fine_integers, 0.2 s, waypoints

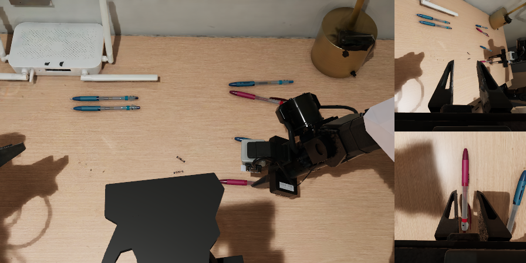R 276 -166 38, 10 49 -86, 98 -17 1, 25. L 299 234 218, 60 -65 -46, -26 -71 65, 31. Camera -11 7 851, 44 -8 -90, -13 -99 3
27579,-16648,3773,-21062,-17710,-5774,2457,29924,23386,21816,21854,74,8956,3132

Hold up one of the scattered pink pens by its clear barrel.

27497,-16959,2571,-21156,-17613,-5690,2384,29932,23386,21827,21852,75,8958,3017
